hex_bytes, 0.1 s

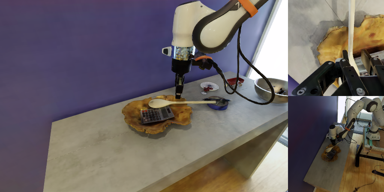R 141 342 532, 1 100 0, -19 0 -98, 30. Camera 442, -2 54 84, 100 4 0

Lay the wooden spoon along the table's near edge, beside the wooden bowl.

8047FB85A800800800AA5
